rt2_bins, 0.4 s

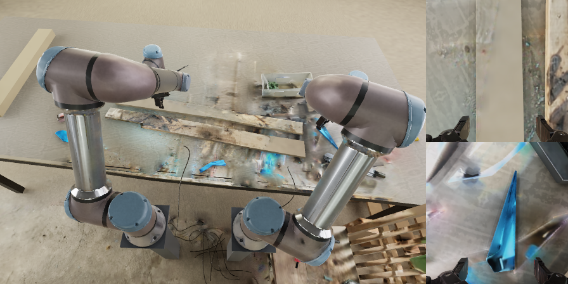R 519 -605 36, 0 0 -100, -53 85 0, 88. L 628 221 44, 0 0 -100, -99 17 0, 87. Camera -189 -41 976, 53 0 -85, 3 -100 2

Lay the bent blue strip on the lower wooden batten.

0 128 127 123 128 128 128 45 128 128 128 128 128 128 0
